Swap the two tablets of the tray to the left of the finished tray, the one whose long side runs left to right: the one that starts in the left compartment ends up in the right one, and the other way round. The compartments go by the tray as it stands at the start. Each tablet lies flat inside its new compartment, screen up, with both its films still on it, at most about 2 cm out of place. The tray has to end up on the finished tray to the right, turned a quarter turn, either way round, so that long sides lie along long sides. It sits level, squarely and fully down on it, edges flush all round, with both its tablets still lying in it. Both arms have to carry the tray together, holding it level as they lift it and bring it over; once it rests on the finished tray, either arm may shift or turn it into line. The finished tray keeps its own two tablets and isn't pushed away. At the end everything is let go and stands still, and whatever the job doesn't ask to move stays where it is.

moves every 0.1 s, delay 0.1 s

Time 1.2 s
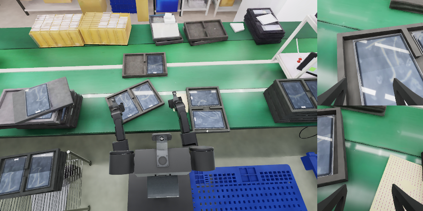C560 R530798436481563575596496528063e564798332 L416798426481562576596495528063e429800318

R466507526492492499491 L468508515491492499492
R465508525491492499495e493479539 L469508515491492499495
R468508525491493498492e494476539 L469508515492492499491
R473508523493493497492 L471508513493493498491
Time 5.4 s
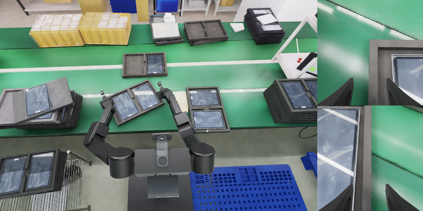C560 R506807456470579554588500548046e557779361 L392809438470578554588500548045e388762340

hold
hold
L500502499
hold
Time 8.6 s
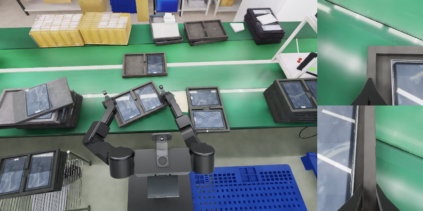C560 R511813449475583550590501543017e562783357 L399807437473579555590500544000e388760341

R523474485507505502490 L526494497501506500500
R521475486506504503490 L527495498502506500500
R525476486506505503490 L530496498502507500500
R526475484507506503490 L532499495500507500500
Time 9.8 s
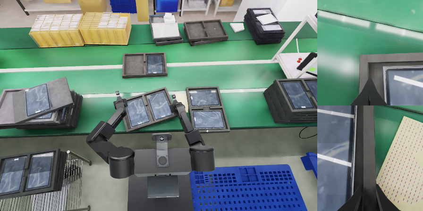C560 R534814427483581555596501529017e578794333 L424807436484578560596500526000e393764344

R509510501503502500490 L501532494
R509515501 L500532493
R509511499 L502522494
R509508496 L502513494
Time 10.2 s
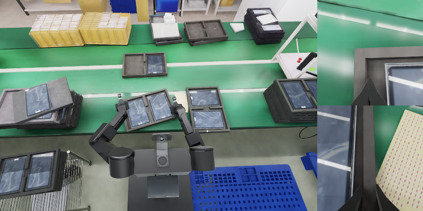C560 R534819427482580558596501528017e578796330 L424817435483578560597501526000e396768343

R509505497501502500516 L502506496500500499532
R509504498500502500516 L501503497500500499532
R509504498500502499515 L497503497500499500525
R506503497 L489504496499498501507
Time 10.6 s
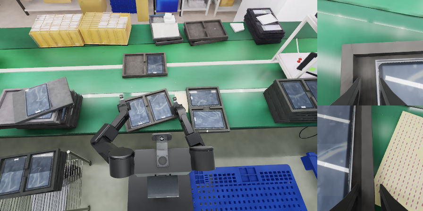C560 R535819427482578560596501528030e579796329 L429818435486578561597499523028e397769343

R505503497 L488504495
R504503496 L488504495
R504502498 L488504496
R504481500500501500508 L487485495499498501509
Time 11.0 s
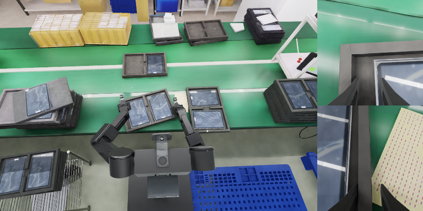C560 R536820426483579559596500527032e579796329 L429818435486578561597499523030e397769343

R504462501500500500508 L485467495499498501509
R499457508500499502509 L498462499499499500511
R496460516500500504506 L514464505500500498508
R495470516499500504500 L530471508501504495500
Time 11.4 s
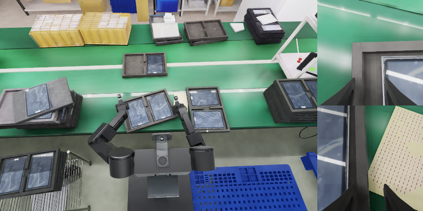C560 R537813425484583554596502527042e580795331 L425813431484582555596499528041e394766343

R491483511497499504500 L544482505500506493500
R488491510495499505500 L547489503498504493500
R486493512494499505500 L551490504498504492500
R486494513493499505505e498488524 L552488505498505492505
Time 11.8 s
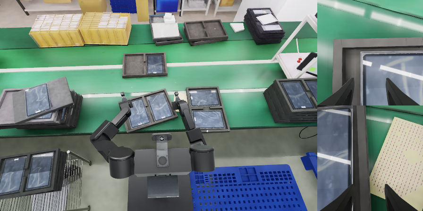C560 R536808428480585549596507526043e579792338 L437809431492585551596493527043e398766348

R487495513493499505505e500486524 L548489504497504492505
R489495512494498502500 L545489504498504492500
R491497511493499503500 L545489505498503492500
R489497511492498504500 L544491504497503493500
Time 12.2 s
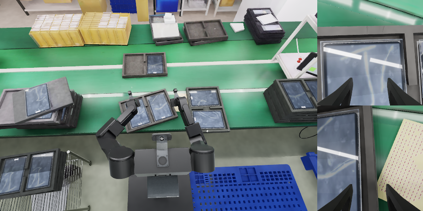C560 R533807432474588540595516526047e578788345 L454808431503589546596484524047e406767354

R486495512493498504500e499484523 L544491505497503493500
R485494512493499505506e501482524 L544491504497503493506
R488496511493498502506 L543492503496502493506
R495498511493499502500 L542491504496502493500
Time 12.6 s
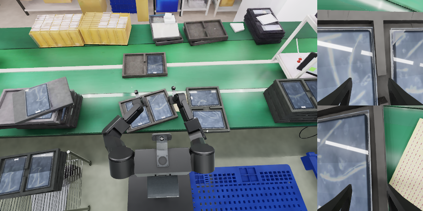C560 R528806435468590529593526525050e577783352 L470807431513591540594476523050e415769359

R491498510493499503500 L541491505497503493500
R489498509494499503500e501482519 L536492505498502494500
R486496508495498504500e503481519 L529493504499501495500
R494497507497498499500 L524492505499501495500
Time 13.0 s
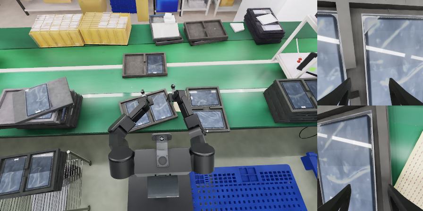C560 R525806437463591519592533523052e576779358 L483807431521592533593470523052e424770362

R501499507497500500500 L519491505499501496500
R499503505 L513495506
R496504504e507489508 L510498506
R495504502e508488508 L508501505
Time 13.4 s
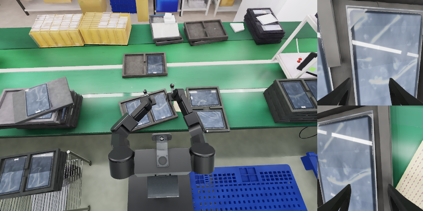C560 R524807438461591516591535522052e577775361 L488808431525592531592468523052e428770364

R501505502500499497500 L508502503
R500504503 L509502502
R497504503 L509503501
R495504502e504491506 L509505500
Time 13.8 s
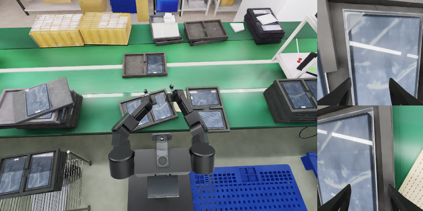C560 R524810439462591516592534522052e579773362 L489809433524591532592467523052e429771364

R495502501e504491506 L507504499
R503499503501499497500 L506501499
R503495505 L506499500
R501495505 L506498500
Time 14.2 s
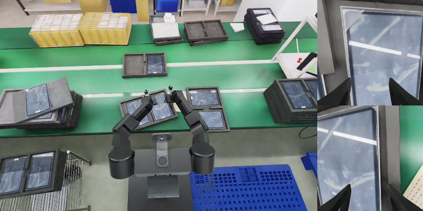C560 R522812437461591514591535523052e580772362 L490811433525591532592467523052e430771364

R501495504 L505499499
R501495505 L503499500
R500496503
R500498502
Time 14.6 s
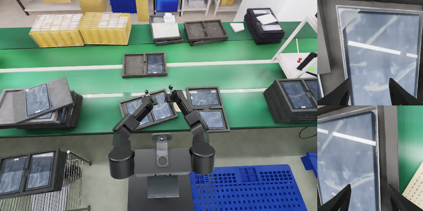C560 R522811438461591515591535523052e580772363 L491810433525591532592467522052e431771364

hold
hold
R498497498500498500500 L497497496500499499500
R497495497 L494496492500498499500
R496493497500497500500 L492495491501498500500
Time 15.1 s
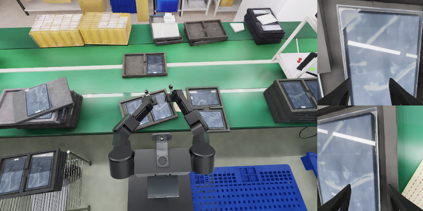C560 R522811438462591515591535523052e580771363 L491810432526591532591466524052e430772363

R496493498e507491505 L490494493501498501500
R496492499e509489506 L490495496
R497496498502497499500 L493498497
R493501496501497501500 L494503496501499501500
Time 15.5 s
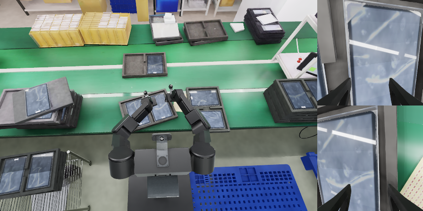C560 R523810438462592514591534524052e581769365 L490809429526591532590465526052e429773362

R490504495500497501500 L492506495
R491505494e502496502 L492505496501498501500
R492504495e503495502 L492501499
R499502497 L494498500
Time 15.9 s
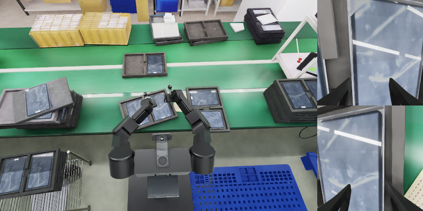C560 R520811437461591513590535526052e582768365 L490811427525591532590465527052e429774360

R500498500 L494498501
R499497500 L494498501
R498497500 L494498501
R498498500 L494498501
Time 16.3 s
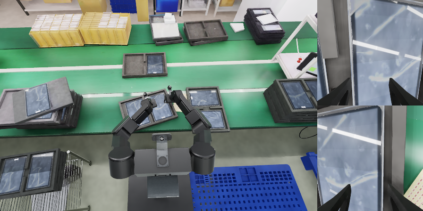C560 R521812437462592513590534526052e582767365 L490811427525591532590465527052e429774360

R498498500 L495499501
R498498500 L497500500
R498498499
R498498500
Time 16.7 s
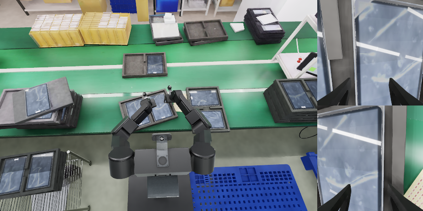C560 R520811437462591513590534526052e582767365 L488811427525591533590466527052e428774360

hold
hold
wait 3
R497508498 L501508501
R494516497500499500500 L503517502500499500500
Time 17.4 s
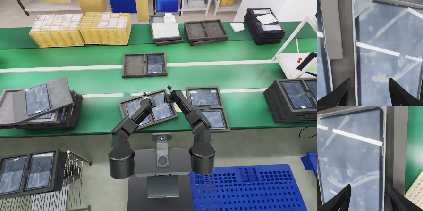C560 R520811437461591514590534527052e582767365 L488811428525591534590466527052e428775360

R493523495 L505523500
R493529494 L508526499497499500500
R493525492497500499500 L510516499
R496518491497500499500 L507507499
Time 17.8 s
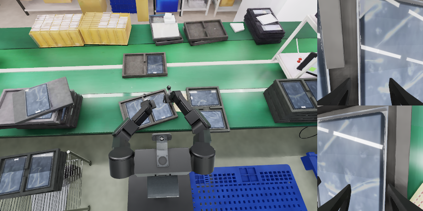C560 R518814438460590516590534528052e581768365 L488818428523591535590466528052e429777358

R495510493 L508502502
R493509493 L512502503
R487509492e495500502 L517500502
R482509490e493501503 L519497501
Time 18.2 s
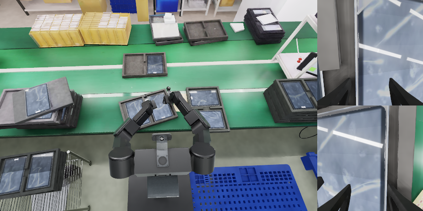C560 R518816437461591515590534526052e580768365 L489819429523591534590467529052e431778358

R484506493498497499500 L516498501
R484502496499497500500 L513497502
R480497500499497501500 L510492506500500499500
R475491502500496501500 L511487509
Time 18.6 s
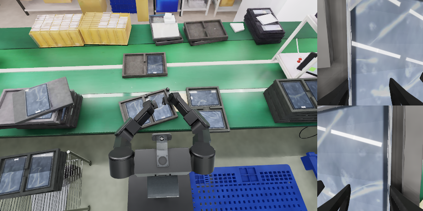C560 R517818436463592514591533525053e579768366 L491819429523591534589467530053e433778358

R472485502500496501500 L512481509
R471481501501496502500 L514474510
R475476500501496502500 L517466508503502499500
R477472496501496502500 L517460508504503498500
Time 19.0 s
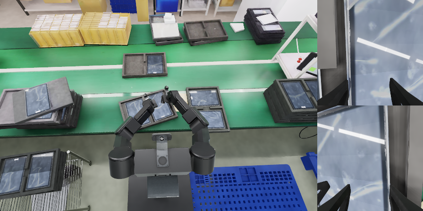C560 R515814438464592513591532525053e578765369 L490817429520593531588469535053e433776361

R483468496502496503500e504488507 L523456507505504498500
R488467495503495503500e509486506 L528455506505505498500
R502477494503495501500 L544462503505506497500
R510487493502495502500 L552471501505505496500
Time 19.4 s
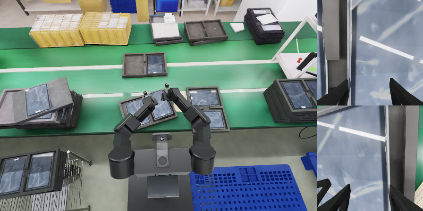C560 R516805439463592513591533525053e581761370 L490809430519593531588470536053e434771364

R517496492501496502500 L559480497503506496500
R516497492501497502500 L559483498503505497500
R513499490500496503500e520494493 L554484500503504498500
R513501488499496503500e520493493 L553483499502504498500
